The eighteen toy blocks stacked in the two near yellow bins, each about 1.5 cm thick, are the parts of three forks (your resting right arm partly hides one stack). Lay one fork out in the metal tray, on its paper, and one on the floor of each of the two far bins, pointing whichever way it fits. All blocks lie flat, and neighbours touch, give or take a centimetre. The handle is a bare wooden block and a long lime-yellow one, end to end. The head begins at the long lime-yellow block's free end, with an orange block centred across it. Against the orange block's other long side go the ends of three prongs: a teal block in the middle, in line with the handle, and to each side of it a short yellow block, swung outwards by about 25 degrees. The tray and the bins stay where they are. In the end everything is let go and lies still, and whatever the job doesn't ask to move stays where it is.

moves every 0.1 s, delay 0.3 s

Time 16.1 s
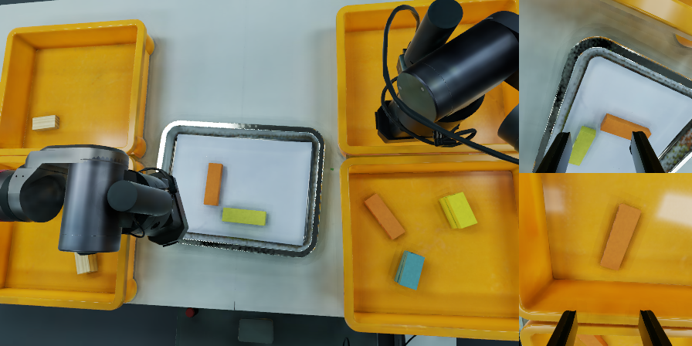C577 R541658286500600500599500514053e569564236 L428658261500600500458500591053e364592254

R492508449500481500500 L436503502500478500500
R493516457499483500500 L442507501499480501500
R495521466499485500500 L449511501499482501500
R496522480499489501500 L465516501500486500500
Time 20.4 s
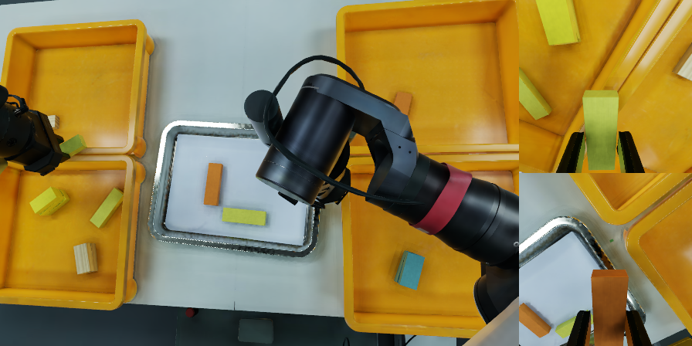C577 R494652277500600500565500424028e548590243 L373657298500600500461500592028e340571247

R455516522501531500490 L485516532501513500490
R463527516500530500490 L491521522500511500490
R470534513500530501490 L494523516500510500490
R484533507500525500490e479508499 L497521508500508500490
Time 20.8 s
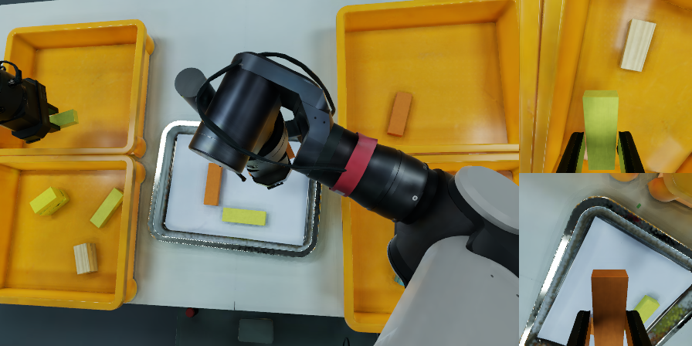C577 R478656285501600500528500404028e533597250 L366662311500600500480500598028e346574253

R492528502499519500490e488505498 L499518504500506500490
R498514502500509500490 L500510502500503500490
R498504500 L501503501
hold
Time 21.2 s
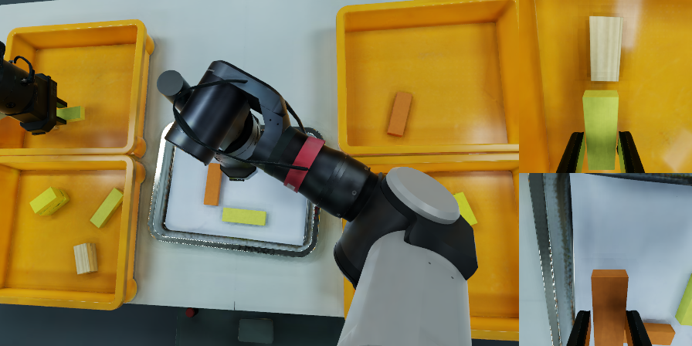C577 R470669289500600500491500400028e522601250 L364670315500600500492500600028e351579257

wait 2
R500503501 L502503501
R501507501 L504507502
R502511500 L503510501
R501512499 L501510500
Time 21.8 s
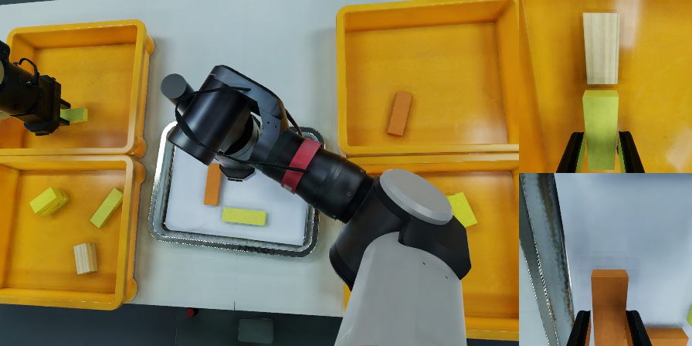C577 R469671289500600500489500401028e521602250 L364671316500600500493500600028e353580258

R500510499 L499509499
R500508500 L499508499
R500505500 L498505499
R500503499 L498503499
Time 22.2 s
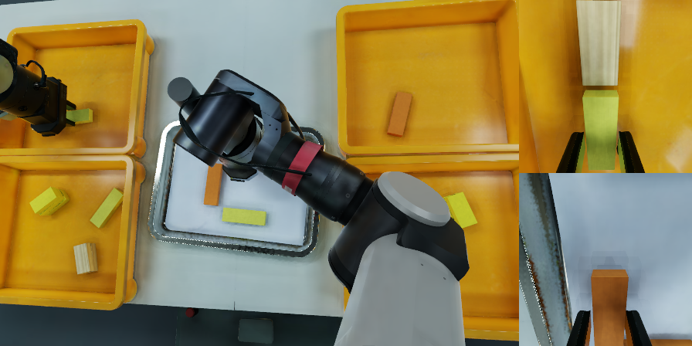C577 R470675289500600500489500401028e521602249 L365675316500600500492500600028e355582258

R500502499500499500514 L498502500500500500514
R500501500500499500508 L499501500500500500507
R500501500499500500506 L500501499500500500505
hold
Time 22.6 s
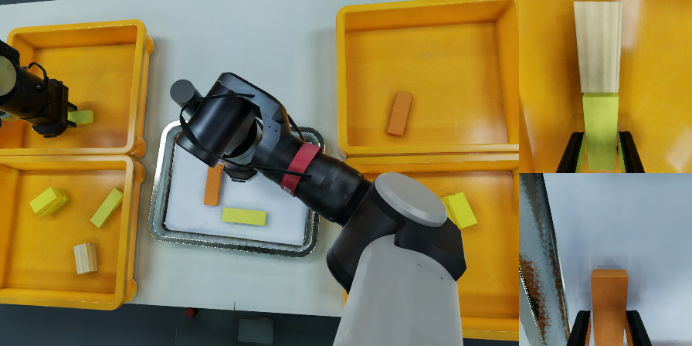C577 R470676289500600500489500401029e520602249 L364677316500600500493500600029e356582259

hold
hold
hold
R500496500 L500494500
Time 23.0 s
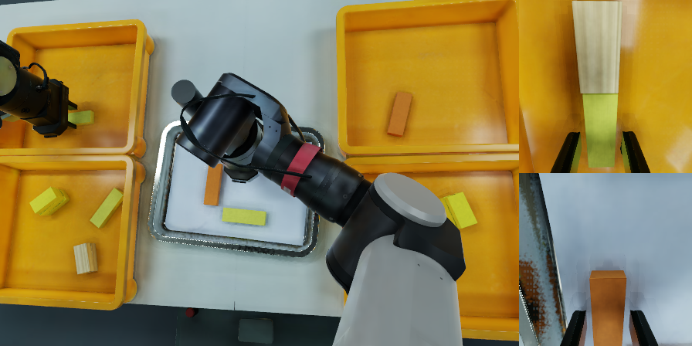C577 R470676289500600500489500401036e520602249 L364677316500600501493499600035e355582258

R500494500 L500488500
R500489501 L500477498499496500500
R501485500 L502470495499492500500
R500485494501500500518 L508467483500488500500
R499487487501500500518 L514469470500485500500
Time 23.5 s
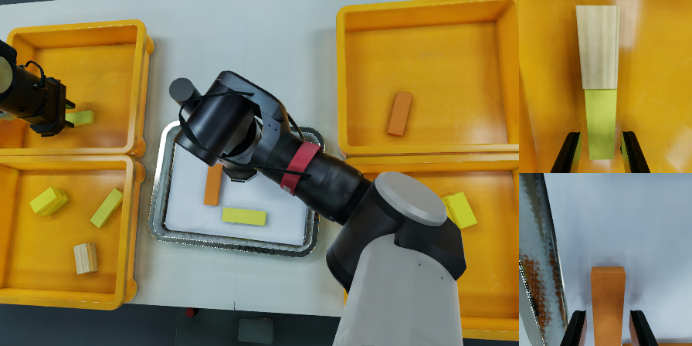C577 R470673289500600499490499401036e521602249 L365670315500600500488500599035e351579256

R499492478500500499511 L520478456500483500500
R499495473 L524485448500481500500
R498497467e511502492 L527493441499481500519
R498499464e512502491 L527497442499480500519e487503472
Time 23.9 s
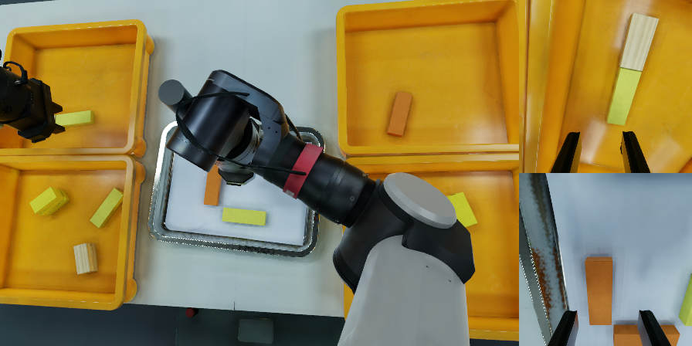C577 R469668284500600501489501401053e523602248 L370660305500600501467499594035e343574250

R499500465 L527503442499480500511e492511472
R498501466 L527507442499480500500
R499502471 L524514449499483500500
R499502474 L520520458499485500500
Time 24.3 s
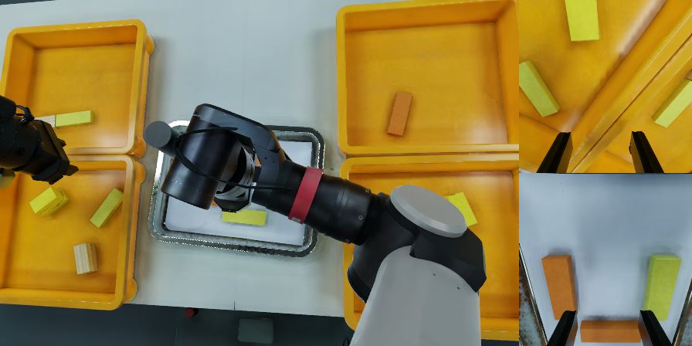C577 R467667271500600500489500401053e526604244 L381658282500600501439499579053e337573240

R499502479e505499499 L513524473499488500500
R499503482e505497503 L507524484499491499500
R500502492 L502514495500495500500
R500500498 L501505497e503507495
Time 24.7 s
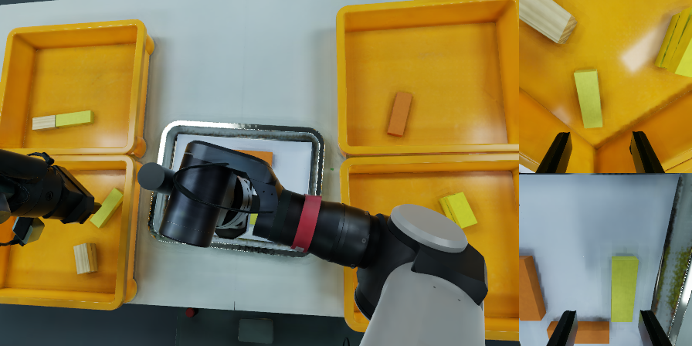C577 R466668260500600500489500401053e527605240 L389666265500600500421500562053e337580232

Le502504496
hold
hold
hold
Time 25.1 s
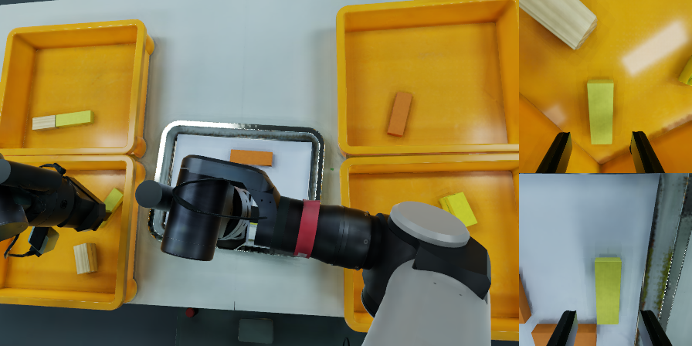C577 R466668258500600500490500401053e528605241 L390669264500600500420500560053e339583229

R500505500500500500494 L499505500
R500509500500500500494 L500509500
R500514499 L501513499
R500516498 L501515499
R500515497e500499502 L501514499
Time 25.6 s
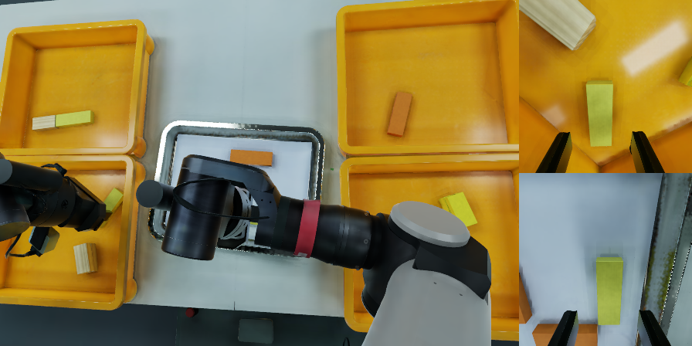C577 R466670259500600501489501401048e528605241 L389671264500600501420499560053e340585229

R500513498e500498503 L501512499
R501508500 L501508499500500499491
R501505500 L500505499500500499491
R500503500500500500460 L500503499500500500460
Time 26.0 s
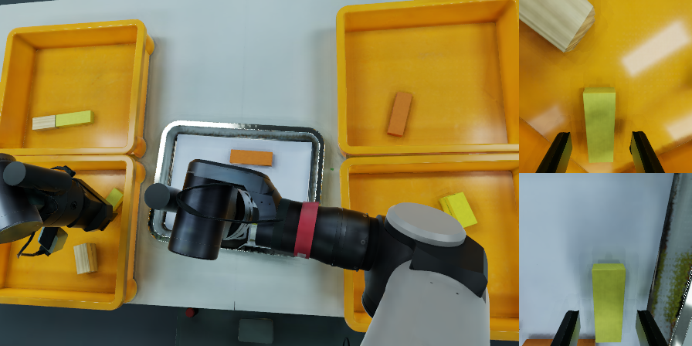C577 R466675258500600500489500401048e528605241 L390676264500600500420499560053e341587228

R500502499500500500460 L500502499499500500460
R500501499500500500466 L501501499499500500468
R500501499500500500473 L500501500500500500473
R500501499500500500473 L500501500500500500473
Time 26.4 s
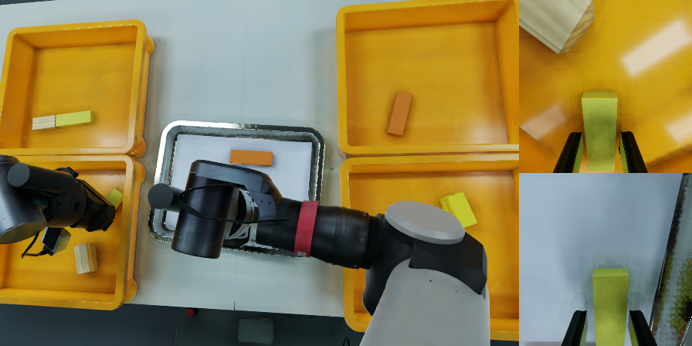C577 R466677259500600500489500401028e528605241 L390677264500600500420500560028e341588228

R500501498499500500473 L500501499500500500473
hold
hold
hold
R500495499 L500496500
